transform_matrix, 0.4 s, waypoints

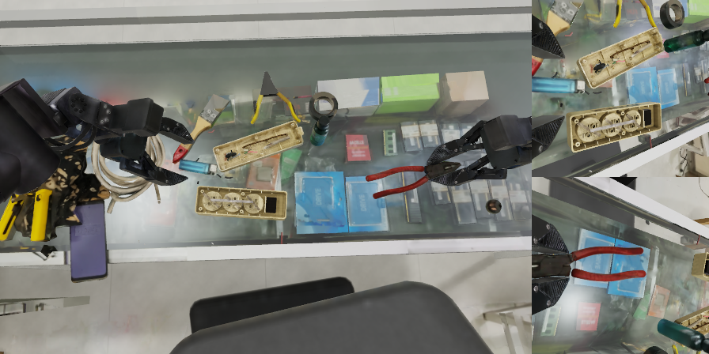R 312 -340 38, -4 57 -82, 100 8 0, 27. L 393 133 60, -16 -56 -82, -96 27 1, 65. Camera 155 13 867, 22 -3 -97, -14 -99 0
right matrix: -0.067 0.997 -0.043 0.312 0.818 0.080 0.569 -0.340 0.571 0.002 -0.821 0.038; gripper: 0.027
left matrix: -0.219 -0.962 -0.162 0.393 -0.786 0.272 -0.555 0.133 0.578 0.006 -0.816 0.060; gripper: 0.065

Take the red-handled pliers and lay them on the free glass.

right matrix: -0.065 0.997 -0.044 0.312 0.820 0.079 0.567 -0.341 0.568 0.001 -0.823 0.025; gripper: 0.011
left matrix: -0.213 -0.963 -0.165 0.393 -0.790 0.270 -0.551 0.137 0.575 0.013 -0.818 0.048; gripper: 0.066
